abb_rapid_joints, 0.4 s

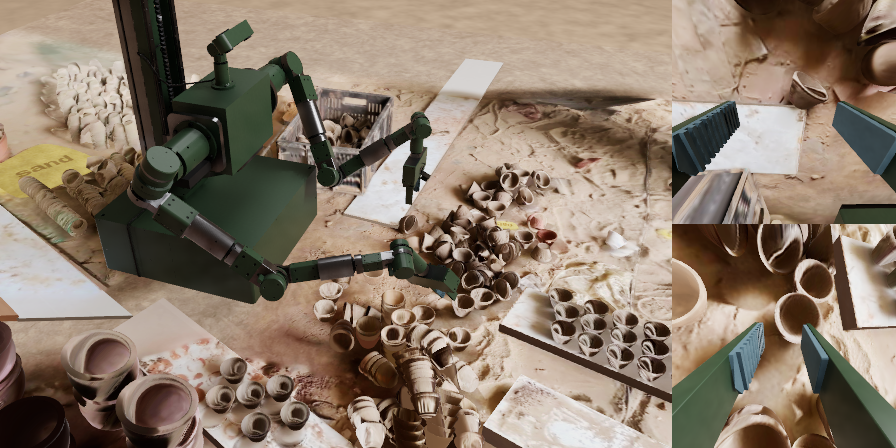R joints 146 -94 -117 -46 35 64 -54, 693 -29 77, 44 43 -79, 88 -35 30, 34. L joints -123 -114 73 -101 36 124 26, 475 395 128, 0 0 -100, -2 -100 0, 86. Camera 873 -1470 1294, -28 78 -56, 94 34 0
T_ROB_R: MoveAbsJ [146.4,-94.1,-116.9,-45.5,35.1,63.9,-53.9], vmax, fine, tool0;
T_ROB_R: g_MoveTo 34.4;
T_ROB_L: MoveAbsJ [-122.9,-114.2,72.7,-100.7,35.7,123.5,25.6], vmax, fine, tool0;
T_ROB_L: g_MoveTo 85.8;

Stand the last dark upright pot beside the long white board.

T_ROB_R: MoveAbsJ [147.0,-95.4,-117.2,-42.1,35.0,61.7,-54.2], vmax, fine, tool0;
T_ROB_R: g_MoveTo 33.2;
T_ROB_L: MoveAbsJ [-122.6,-114.5,72.9,-100.9,35.9,123.4,25.5], vmax, fine, tool0;
